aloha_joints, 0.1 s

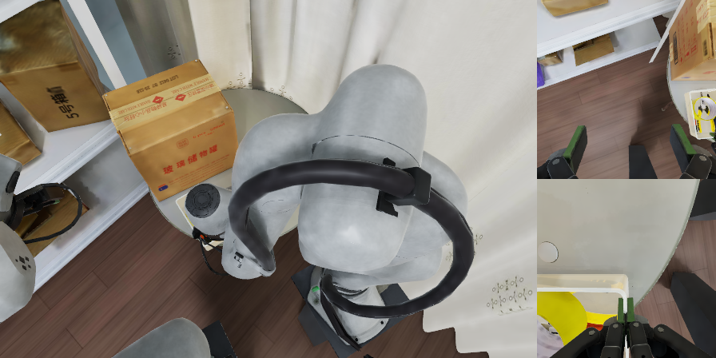R joints -38 -7 80 -169 -12 170 141, 262 -31 45, 12 -9 -99, -99 -9 -12, 4. L joints 5 -64 5 -161 1 126 10, 346 280 407, 49 0 -87, 1 -100 1, 90. Camera -84 33 988, 41 -24 -88, -50 -87 0
[0.088, -1.113, 0.095, -2.806, 0.017, 2.202, 0.169, 1.00, -0.666, -0.122, 1.401, -2.958, -0.206, 2.965, 2.455, 0.05]

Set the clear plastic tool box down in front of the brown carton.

[0.088, -1.113, 0.095, -2.806, 0.017, 2.202, 0.169, 1.00, -0.367, -0.176, 1.157, -2.973, -0.058, 2.922, 2.359, 0.33]
